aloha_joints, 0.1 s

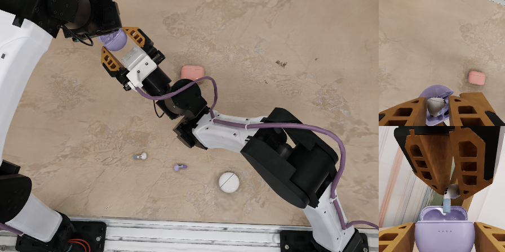R joints 53 129 75 74 4 -22, 378 171 238, 62 70 34, 63 -71 32, 49. L joints -19 101 115 -76 -6 -33, 392 190 280, 49 -4 -87, 21 -96 16, 15. Camera 18 16 802, 31 0 -95, 4 -100 1
[-0.329, 1.759, 2.009, -1.323, -0.112, -0.581, 0.16, 0.918, 2.249, 1.311, 1.289, 0.070, -0.377, 0.53]

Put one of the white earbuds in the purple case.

[-0.332, 1.772, 2.012, -1.321, -0.083, -0.570, 0.12, 0.918, 2.249, 1.311, 1.289, 0.070, -0.377, 0.45]
